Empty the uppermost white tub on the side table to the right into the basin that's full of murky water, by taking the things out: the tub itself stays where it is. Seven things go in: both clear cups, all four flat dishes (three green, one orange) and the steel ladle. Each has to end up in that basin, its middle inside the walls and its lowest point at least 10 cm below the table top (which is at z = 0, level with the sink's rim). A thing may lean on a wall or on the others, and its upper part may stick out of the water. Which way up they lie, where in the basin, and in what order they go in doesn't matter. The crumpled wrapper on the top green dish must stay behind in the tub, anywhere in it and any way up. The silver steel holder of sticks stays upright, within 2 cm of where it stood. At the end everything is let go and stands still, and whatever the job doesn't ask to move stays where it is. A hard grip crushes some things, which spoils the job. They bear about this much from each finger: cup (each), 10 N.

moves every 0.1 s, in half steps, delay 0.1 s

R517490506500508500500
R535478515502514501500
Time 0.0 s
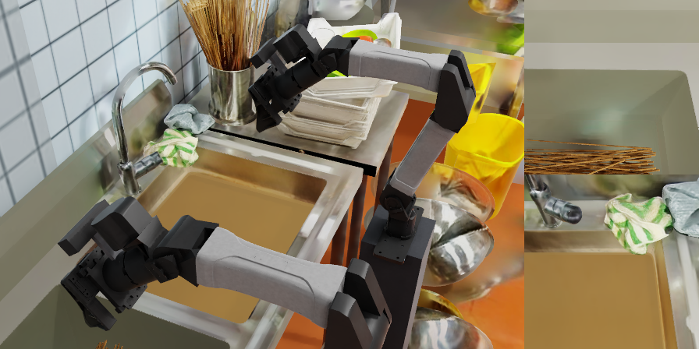C538 R502700558433568530541500591075 L437696419430565530540500592072

R569458527502528501500
R598442540502540501500
R627432548501552498500
R642432549499558497500
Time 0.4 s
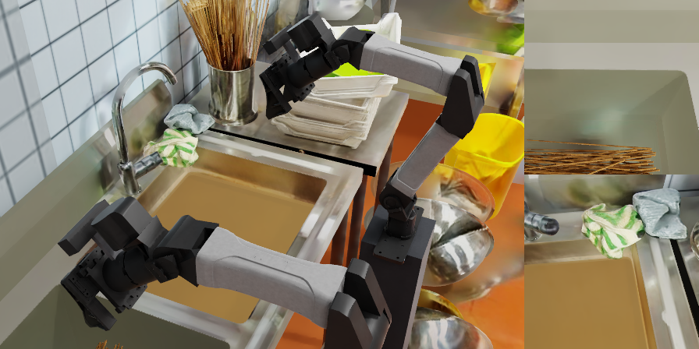C538 R510691563434564540552500585075 L437696419430565530540500592072

R651438548496562494500
R655446543495562492500
R655450541491560490500
R654452539491558490500
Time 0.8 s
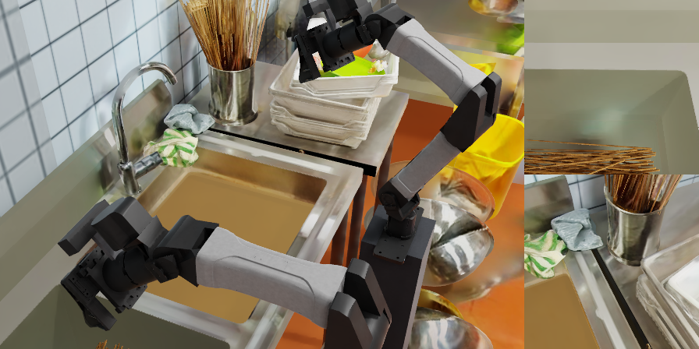C538 R532676573448559562577500564075 L437696419430565530540500592072

R651450536490556492500
R641454534488552491500
R620466527486544493500
R601476522483536494500
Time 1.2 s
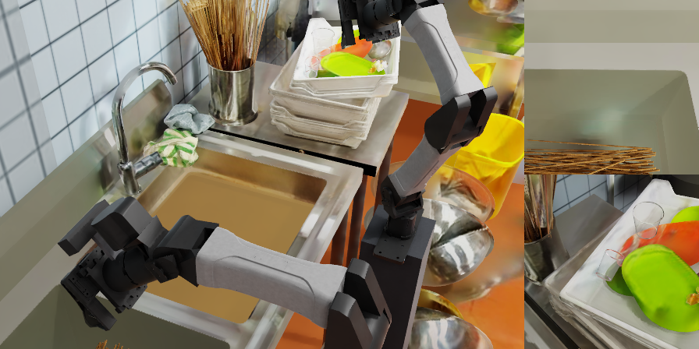C538 R557661583474556579595501531075 L437696419430565530540500592072

R571492509482522496500
R550502503482514496500
R524516494482504496500
R508522490484498496500
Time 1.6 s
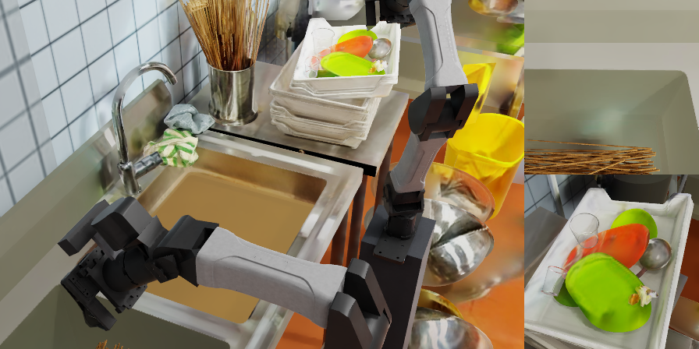C538 R570655587488557581599501514075 L437696419430565530540500592072

R500524489486496497500
R499522491488496498500
R500520494490496498500
R500518494490496498500
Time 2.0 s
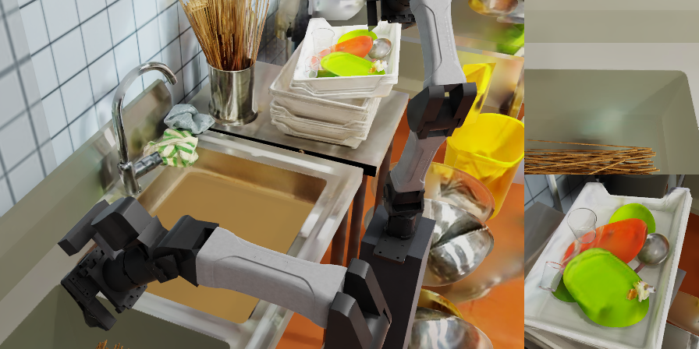C538 R570655587488559580599501514075 L437696419430565530540500592072

R499516496491498497500
R499514497492498497500
R500508500
hold
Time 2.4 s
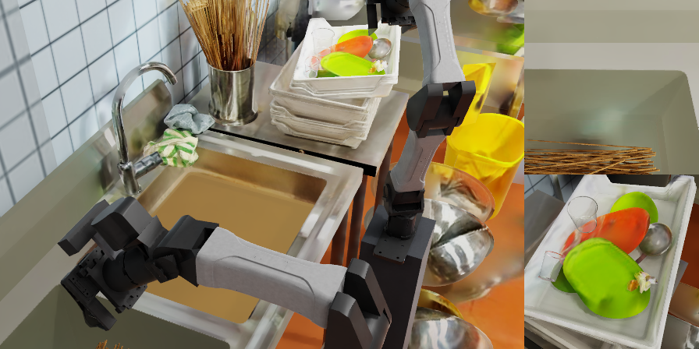C538 R570657586488562577599500515075 L437696419430565530540500592072

hold
hold
R492510516
R486520533504498501500
R475540568506498502500
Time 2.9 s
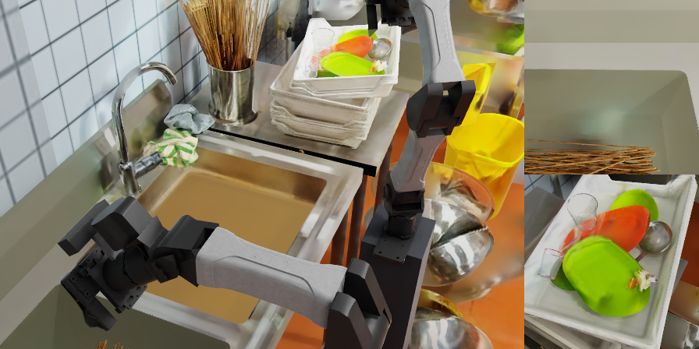C538 R570659586488563577599500515075 L437696419430565530540500592072

R466546594512496502500
R456550622518496504500
R450550644523496506500
R445552659525496507500
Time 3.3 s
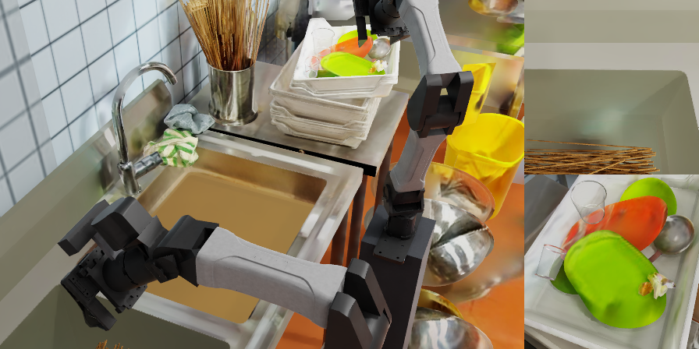C538 R566670597486565574598500519075 L437696419430565530540500592072

R443554662525496507500
R441550662527496508500
R442548660530496506500
R445544646527496508500
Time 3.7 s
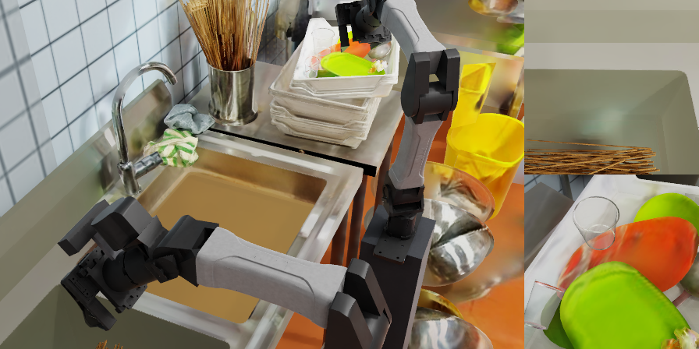C538 R558684619483563576598500522075 L437696419430565530540500592072

R449538635525498507500
R459524608523498506500
R465514585521498506500
R476498555518498504500
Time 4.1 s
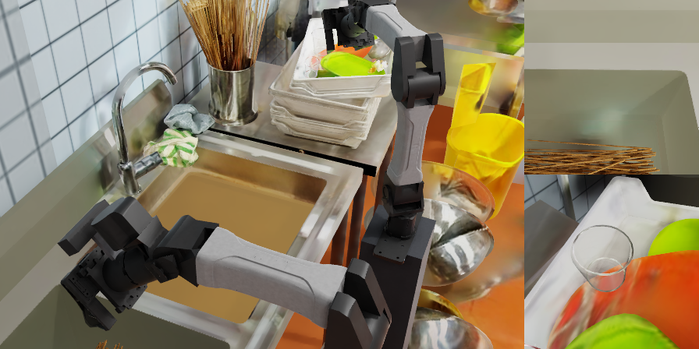C538 R552694636481558579597500524075 L437696419430565530540500592072

R483488534514500503500
R489488519511500504500
R490490516508500503500
R491494514508500503500
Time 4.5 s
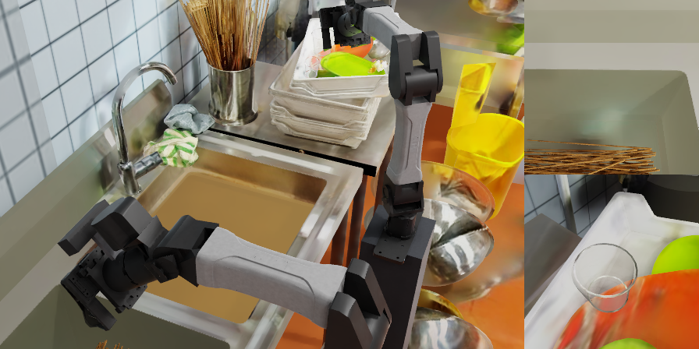C538 R551694640480554582597500524075 L437696419430565530540500592072

R491496512
R492498510
R496502505
R499508502
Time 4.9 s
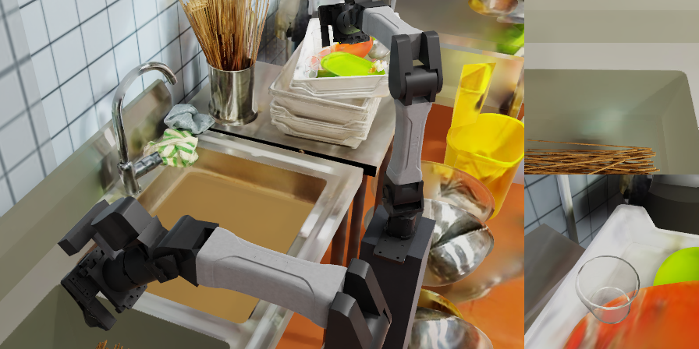C538 R550692642479551583597500525075 L437696419430565530540500592072

R500510500
R501510498
R501508498
R501504498
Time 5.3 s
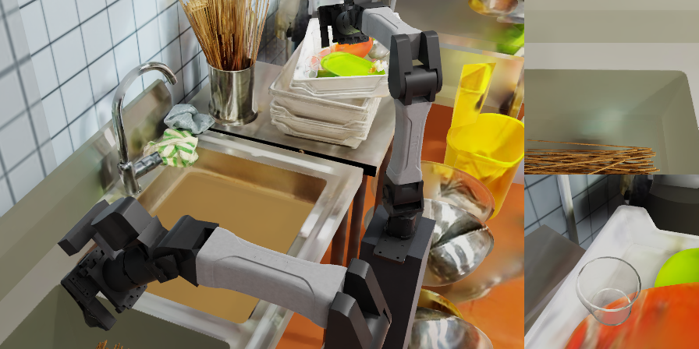C538 R549693642479551583597500525075 L437696419430565530540500592072

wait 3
R497502514502500501500
R492506529506500502500
R485510560511500504500
R478508584518500504500
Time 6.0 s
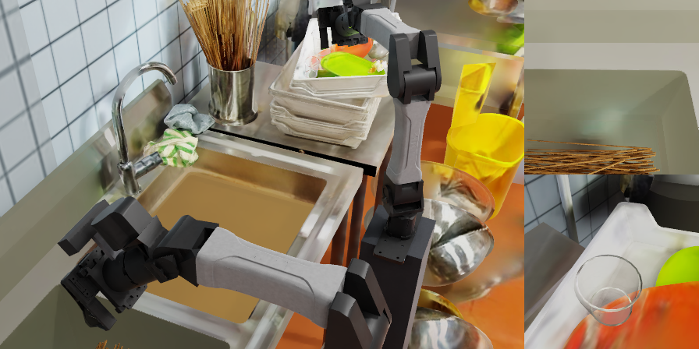C538 R549696644479552583597500525075 L437696419430565530540500592072

R478500590518500504500
R479486586519500505500
R482468572521500506500
R484462562519500505500
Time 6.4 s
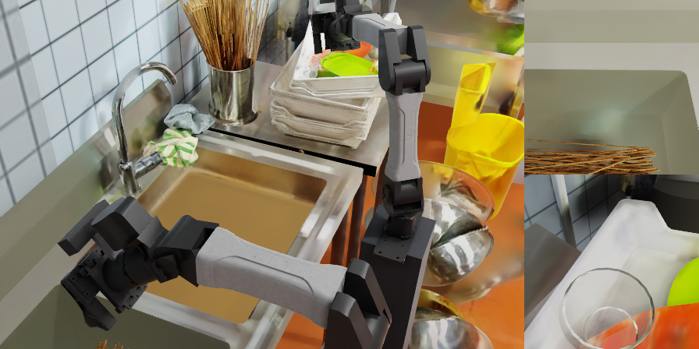C538 R546704655479551583597500525075 L437696419430565530540500592072

R487466553516500504500
R489474549512500502500
R492482540509500503500
R492484535508500503500
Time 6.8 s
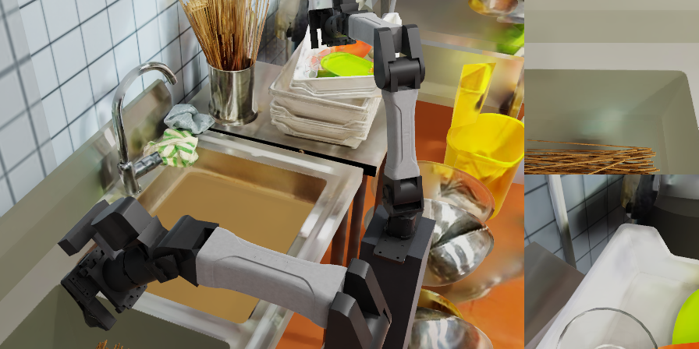C538 R544704662478547586597500525075 L437696419430565530540500592072

R494482528508500503500
R495478526508500503500
R498474518508500503500
R498472516508500503500
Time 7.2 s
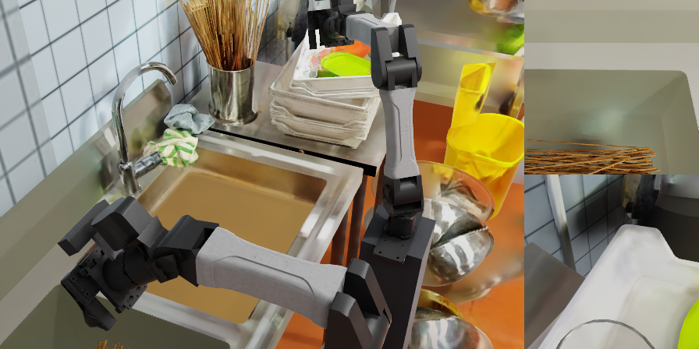C538 R543706665478547585597500525075 L437696419430565530540500592072

R500472513508500503500
R500472513508500503500
R500474513508500503500
R500474513508500503500
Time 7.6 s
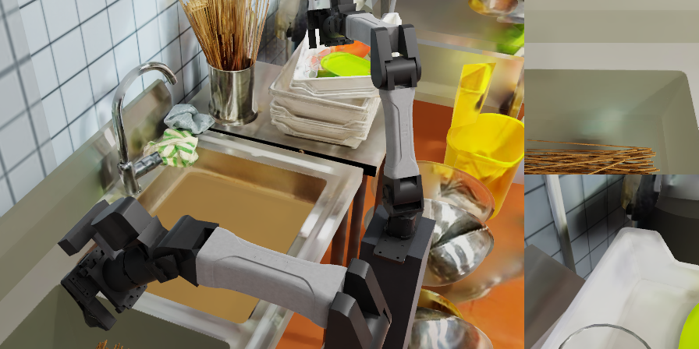C538 R543705666478547586597500525075 L437696419430565530540500592072

R498478510506500502500
R500484506
R501494503
hold
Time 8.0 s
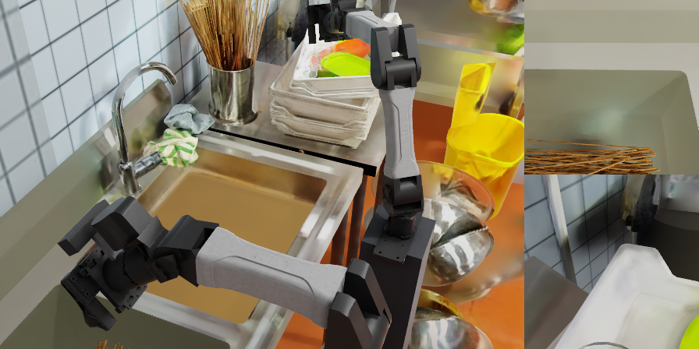C538 R543702667478544587597500525075 L437696419430565530540500592072

R501504498
R501504498
R501504498
R501504498
R501504498
R501504498
hold
R501504498
hold
R501504498500500500495
R501504498500500500495
R501504498500500500495
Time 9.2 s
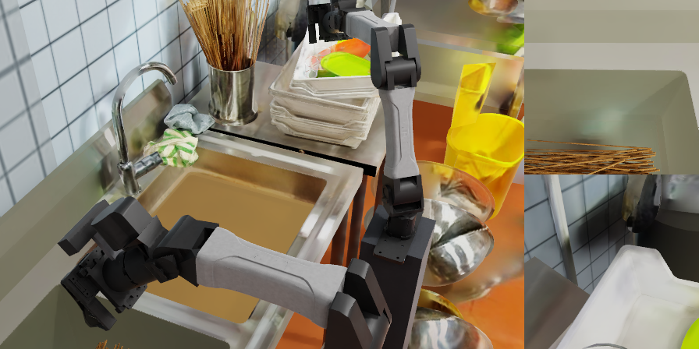C538 R543702667477543587597500525069 L437696419430565530540500592072

R501504498500500500495
R501504498500500500495
R500504500500500500496
R500500500501500498495
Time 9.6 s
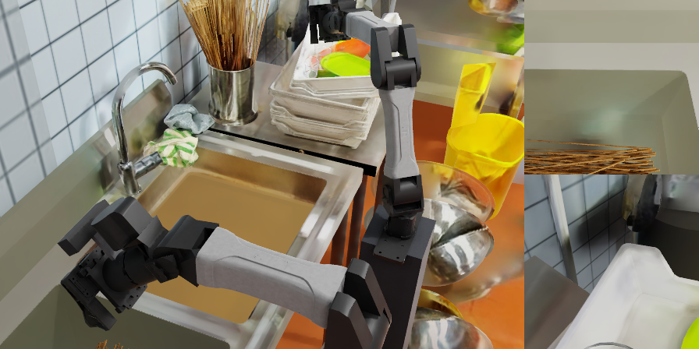C538 R543702667477544587597500525062 L437696419430565530540500592072

hold
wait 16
R500480500
R500464500
R501434498
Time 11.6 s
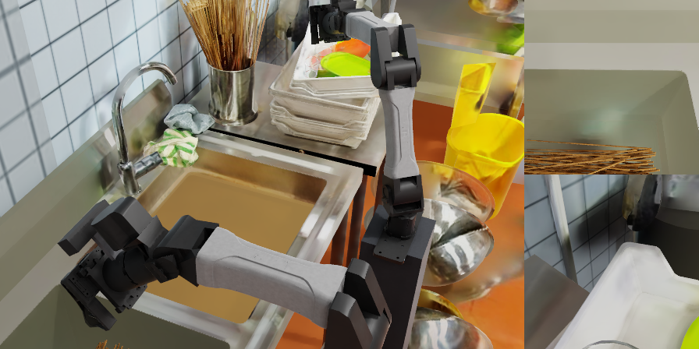C538 R543701667477543587597500525059 L437696419430565530540500592072

R501418496
R501436492
R502466488490500498500
R504512484482500496500
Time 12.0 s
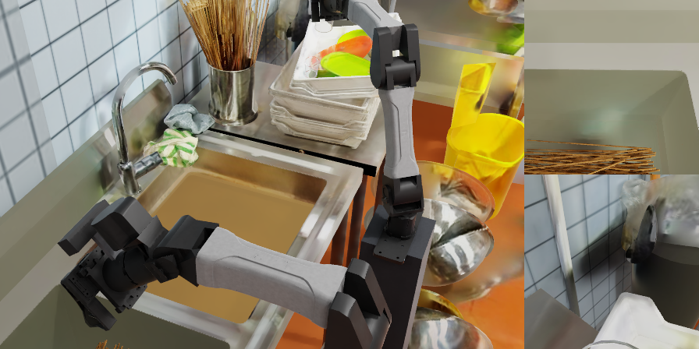C538 R542684669476536590597500525059 L437696419430565530540500592072

R505540487481500495500
R502548488481500495500
R502540490484500496500
R502528490488500498500
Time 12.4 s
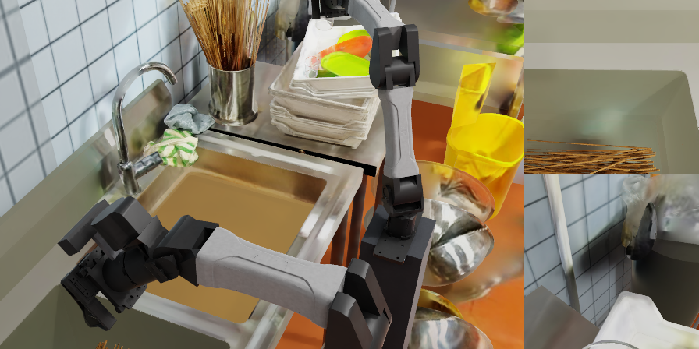C538 R542684668477539589597500525059 L437696419430565530540500592072

R503522492492500499500
R502516494494500500500
R499512496
R499512497
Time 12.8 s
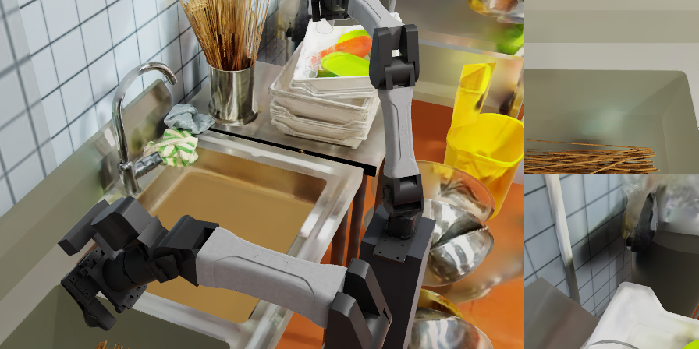C538 R543686667477542588597500525059 L437696419430565530540500592072

R498508499
R500506500
R500506500
hold
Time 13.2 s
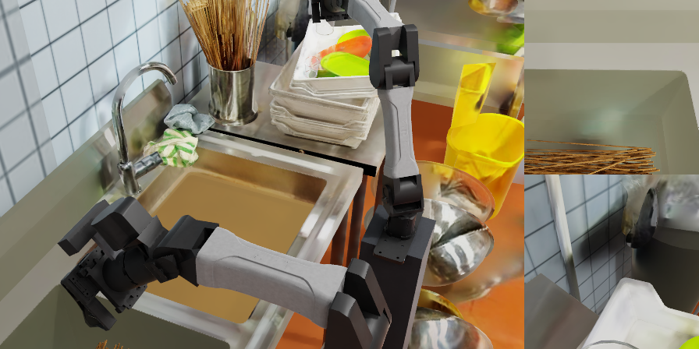C538 R543687667477543587597500525059 L437696419430565530540500592072

hold
hold
R494494481
R489484460
R482466421502496501500
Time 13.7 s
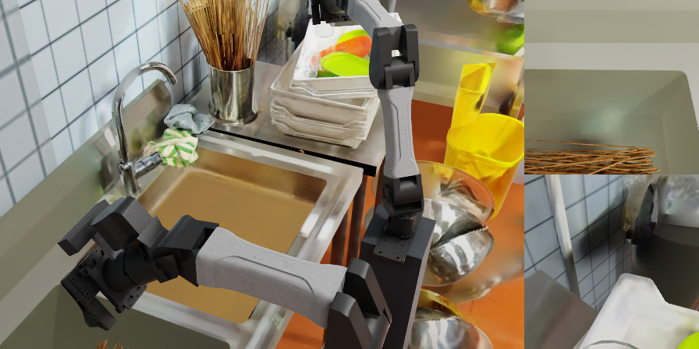C538 R543690666477546586597500525059 L437696419430565530540500592072

R471428387508492501500
R459402355514482503500
R455394341518474504500
R456418333514468503500
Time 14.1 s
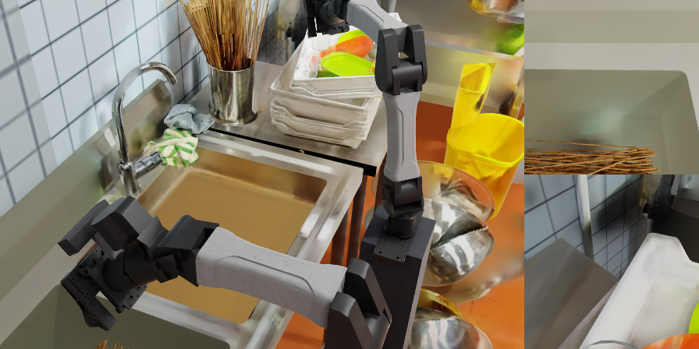C538 R538689649473550582595500531059 L437696419430565530540500592072

R456446333508464501500
R447476334503458497500
R441494334501456496500
R434510336499456496500
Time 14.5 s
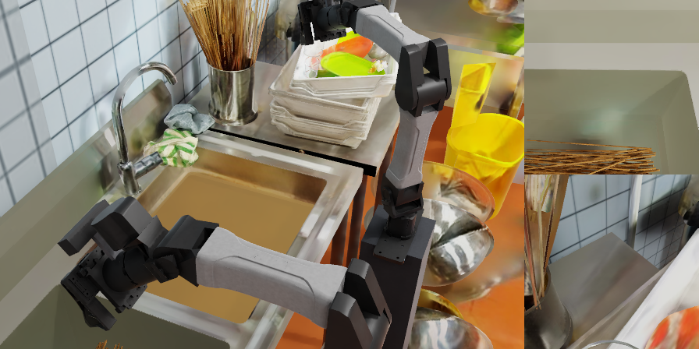C538 R530683623459547578588499547059 L437696419430565530540500592072

R432518341501456496500
R427526348501458496500
R427534356503460499500
R423542366503464499500
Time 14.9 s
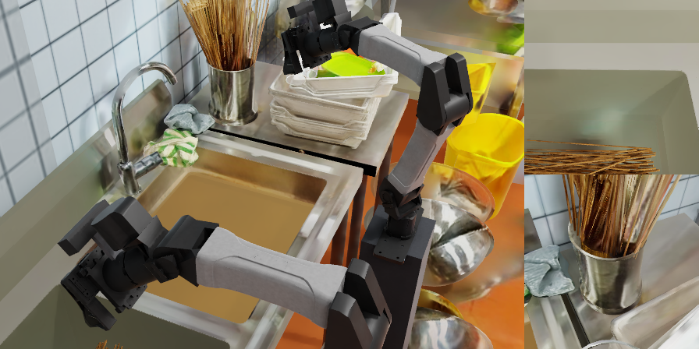C538 R518689596442551564574499568059 L437696419430565530540500592072

R421544378504468501500
R417540389507472505500
R412538396507474509500
R410536402509476512500
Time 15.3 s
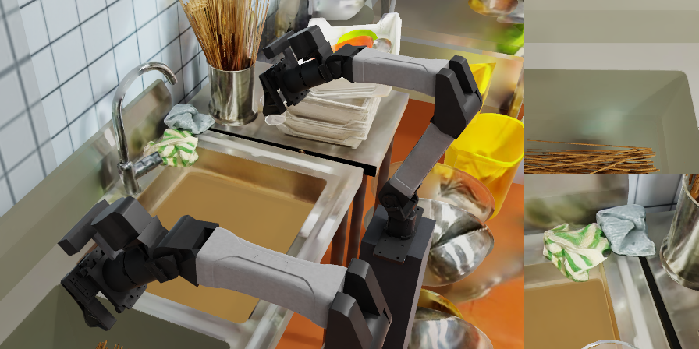C538 R504703572433557547555497583059 L437696419430565530540500592072

R405536404505476515500
R399544408503476514500
R395552407502476513500
R394558411502476513500
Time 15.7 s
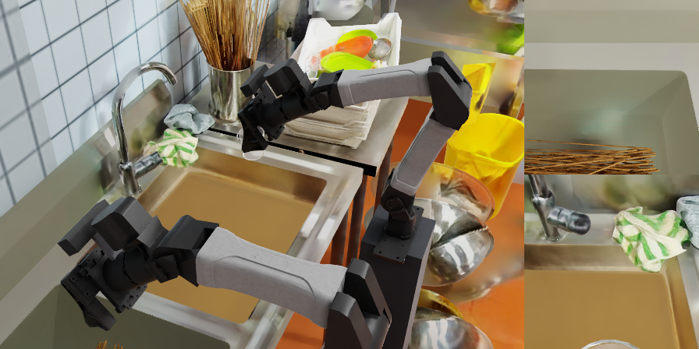C538 R491715554426559533539497592059 L437696419430565530540500592072

R392560412503478516500
R391566420502478518500
R389572426500480517500
R388578434500480519500
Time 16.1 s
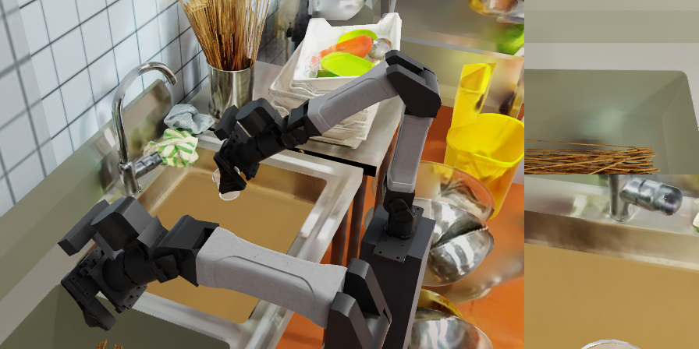C538 R477733538424562521524497597059 L437696419430565530540500592072

R386580438499480521500
R383578443498482523500
R374572448497480525500
R366568452498480529500
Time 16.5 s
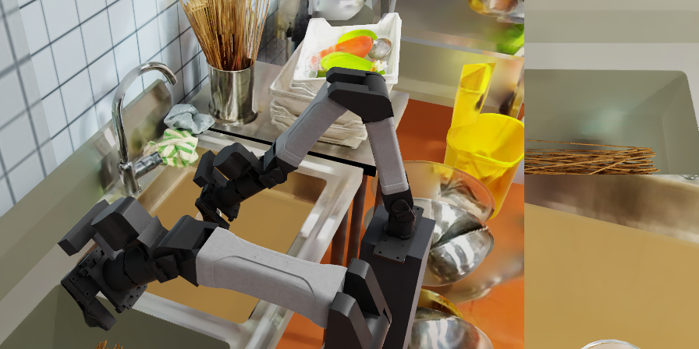C538 R467758529426566514515496599059 L437696419430565530540500592072

R365570455498480529500
R371578456499480527500
R376584455497480525500
R386580457498480523500
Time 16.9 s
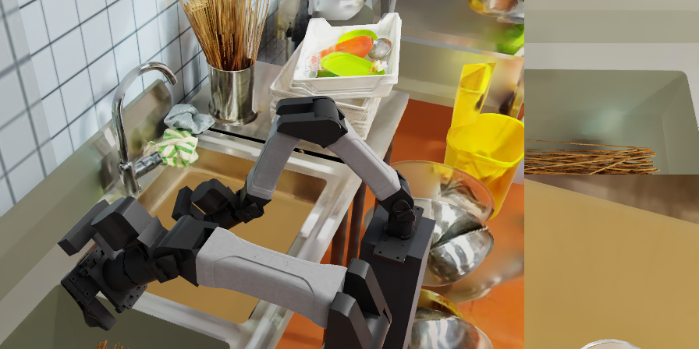C538 R453779524424564507508498600059 L437696419430565530540500592072

R394572457499480521500
R405554462500482519500
R413544464500484517500
R424532468498484516500
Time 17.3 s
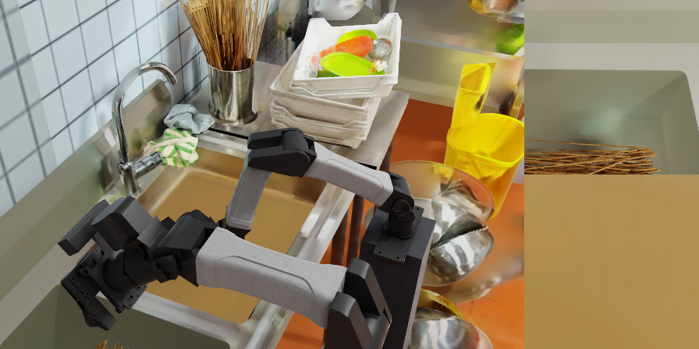C538 R441798519422563501501500600059 L437696419430565530540500592072

R434528472499486515500
R448522475500488513500
R455518477500488511500
R461506477501490509500
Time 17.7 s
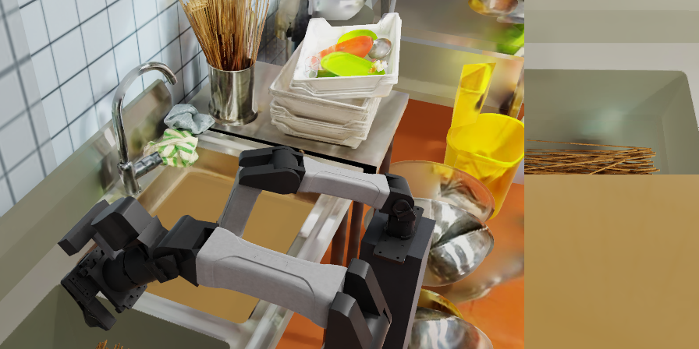C538 R434807517420560497497501600059 L437696419430565530540500592072

R464498481501490509500
R472490483500492506500
R478488486500494506500
R484490486501494504500
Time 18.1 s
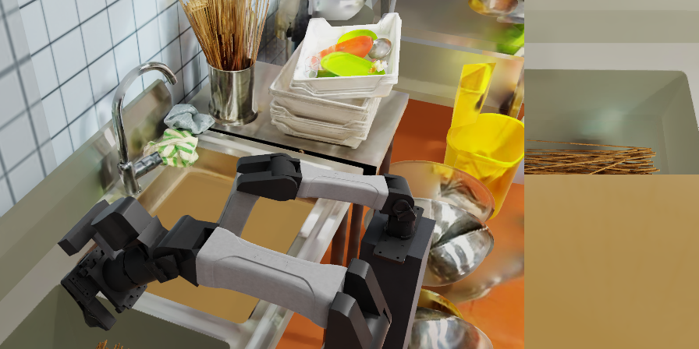C538 R431809516419559496495501600059 L437696419430565530540500592072

R488490487501494504500
R487490489501494504500
R487490489501494504500
R487490489
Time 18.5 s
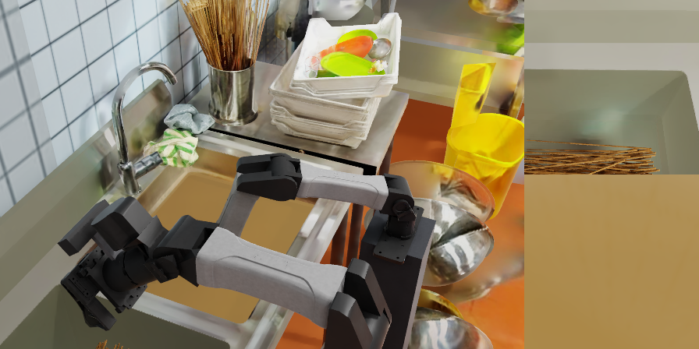C538 R431809516419559495495501600059 L437696419430565530540500592072

R488492491
R495496496
hold
hold
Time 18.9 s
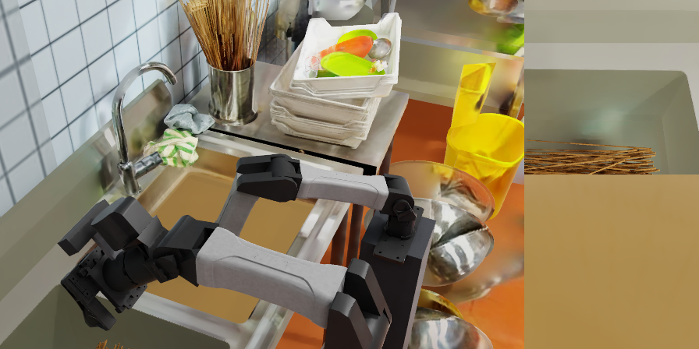C538 R429807514418557493492500600059 L437696419430565530540500592072

hold
hold
R501502503500502500514
R501500503500502500514
R501500503500502500507
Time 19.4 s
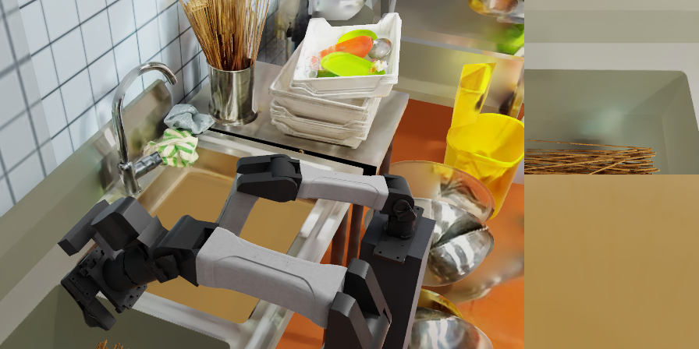C538 R429807514418557493492500600070 L437696419430565530540500592072

hold
hold
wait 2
R514482503
R526464503
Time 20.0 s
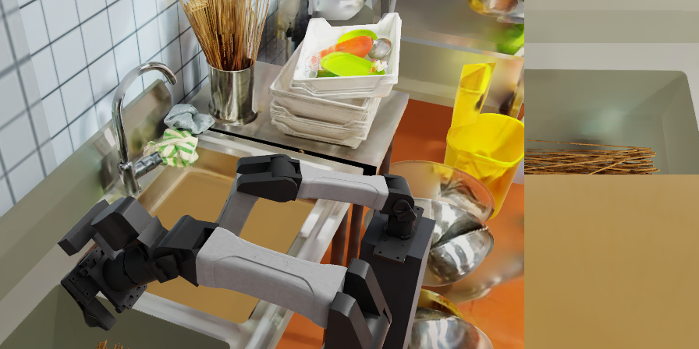C538 R430808514418557493492500600073 L437696419430565530540500592072

R547426506
R539370510501502504500
R525312520502510511500
R513282530505516515500
